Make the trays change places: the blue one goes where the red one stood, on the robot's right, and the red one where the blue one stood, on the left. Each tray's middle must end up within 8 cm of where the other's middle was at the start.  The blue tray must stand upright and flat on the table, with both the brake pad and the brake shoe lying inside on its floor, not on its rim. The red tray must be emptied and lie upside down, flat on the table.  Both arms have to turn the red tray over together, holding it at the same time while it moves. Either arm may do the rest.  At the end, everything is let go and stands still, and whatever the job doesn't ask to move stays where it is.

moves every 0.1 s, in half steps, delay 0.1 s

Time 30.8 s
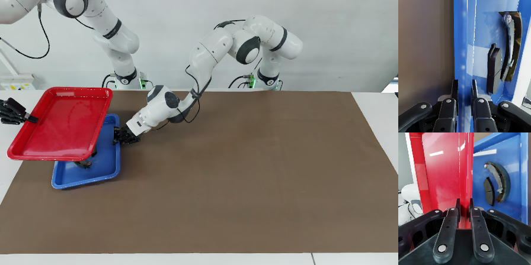C554 R357663379579562498438579499015e373596473 L411711389425565486437424483019e541638472

R498486511507502502490 L513506506497496497522
R497488510507502502490 L535498513497496497513
R497488510507502502490 L556486518497496497500
R502488512507502502490 L590466524
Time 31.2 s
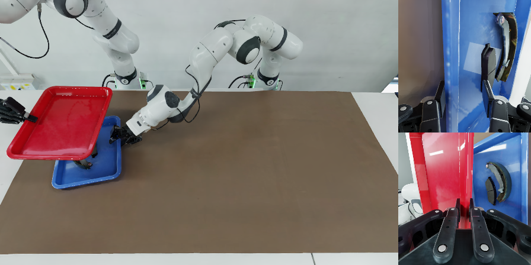C554 R357662379579562498438579498015e373596473 L412709388425564485438423483046e543634472

R507488512507502502490 L618450531498500494500
R531488516507502502490 L655442539497502492500
R554486521507500502490 L684444548498506490500
R600488529507500502490 L711460552498508488500
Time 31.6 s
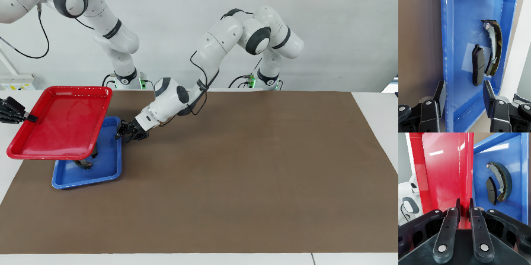C554 R359661379579562499438579498015e374595474 L425697387423562485441421484046e553620472

R637488537507502502490 L728472557500510487500
R665492544505504502490 L733480561501514487506
R679494552504504505490 L736480562501514487506
R683494558503506503490 L733478561500512489507
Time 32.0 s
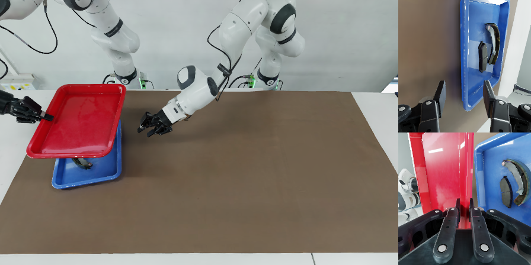C554 R378660381579561502439579498015e381590480 L453688389423563488438422489051e570601477

R682496561501506504490 L729476561501512491500
R680496560501508502490 L725474560501512491500
R676496557501510502490 L723474557501510491500
R675498553503510501490 L722472553499510492500
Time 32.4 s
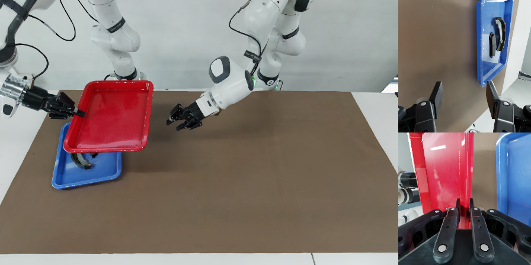C554 R404660386578562503438579497015e389584491 L482679392423563494437422493053e585589489

R672498552503510501490 L719472552499510492500
R670500551501508502490 L711470552499510492506
R667500549501508502490 L701466550500510494506
R665500550501508502490 L664450546502508493507
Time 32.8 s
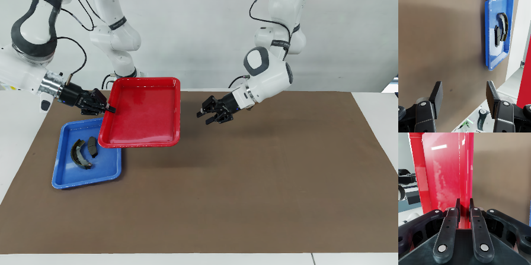C554 R430660391579562504438579497015e395582501 L512670395423564497436423498059e595583501

R663500549501508502490 L630436542502506493500
R649500545501508502490 L580424537500502494500
R632500541501510502490 L543416531502500495500
R598500534501510502490 L522432524504498494500
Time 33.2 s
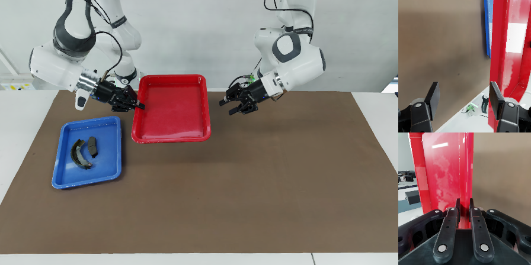C554 R455660396579562504438579497015e399581506 L526656398423564499436423502060e601581511

R567498526501510502490 L515450518504498494500
R533498520501510502490 L517484511504496494500
R511496513501510502490 L517506506507496495500
R500496511501510502490 L517520506507496495500
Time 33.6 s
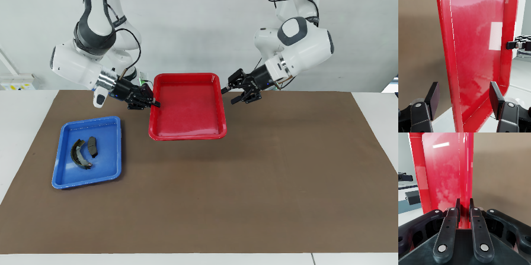C554 R463660398579562504438579497015e400581508 L526647399423564499436423503060e602581515

R500496511501510502490 L517524506507496495500
R500496511501508502490 L517522506507496495500
R500496511501508502490 L517522506507496495500
R500496511499508503490 L515522505505496496500
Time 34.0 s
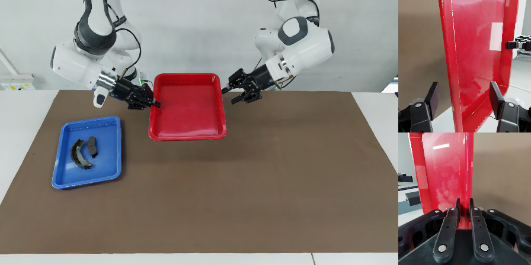C554 R463660398578562504438579498015e401581509 L527647399424565499435424502060e602581515

R500498511 L508518505
R499498509 L503514508
R500500504 L498508505
L495502504
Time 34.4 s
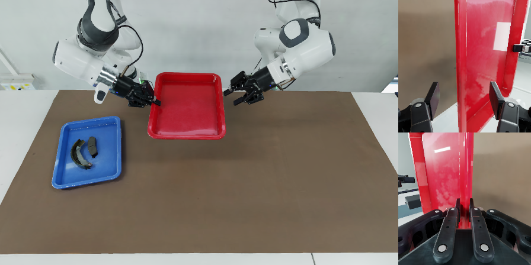C554 R464659400578563501437578500015e401581512 L528650400424566500434425499060e602581515

R498502494 L496498500
R497502492 L499496498
R500502494 L501496497
R502502495 L501496497
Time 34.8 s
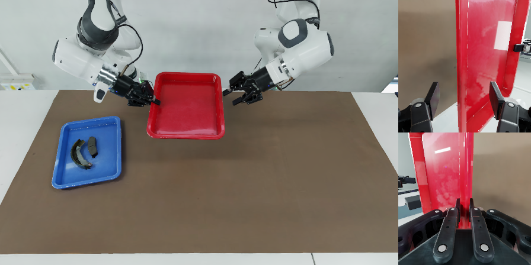C554 R463659400578563500437578500015e401581513 L528650400425566500434425499060e602581515

R503502497
R502502495
R502502495
R502502495
